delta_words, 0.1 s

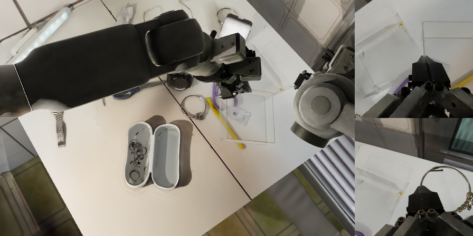R 326 704 382, 31 78 55, 86 1 -50, 3. L 185 735 377, 60 79 11, -2 15 -99, 2. Camera 841, 2 92 38, 100 -3 0

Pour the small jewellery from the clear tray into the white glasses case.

R right 0 tipaway 0 close 3 L right 10 down 11 tipnear 2 ccw 8 tipright 4 close 2
